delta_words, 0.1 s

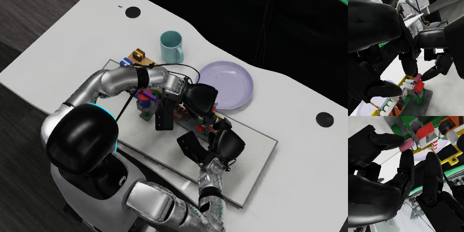R 121 1262 684, -25 66 71, 48 -55 68, 10, tips -8 76 129, -6 95 127, -48 45 62. L 77 1213 700, 12 98 17, -82 0 58, 26, tips 6 -72 131, 7 -101 130, -40 -46 63. Camera 1383, 0 86 50, 100 0 0

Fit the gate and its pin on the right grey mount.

R left 4 away 2 tipaway 1 close 10t500500500i500500500 L right 0 open 6t500499500i500500500
